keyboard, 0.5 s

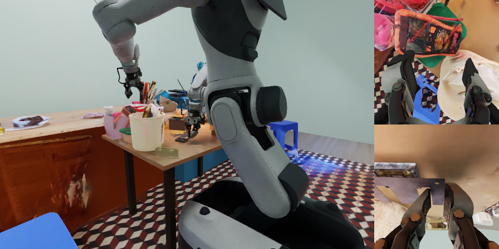R 19 315 1042, -17 97 -17, 85 6 -53, 16. L -284 97 1095, 0 91 40, 100 1 -4, 59. Camera 352, 0 23 97, 100 0 0

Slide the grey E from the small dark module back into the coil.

R> a12 r62 w28 i1 q5 l1 x16
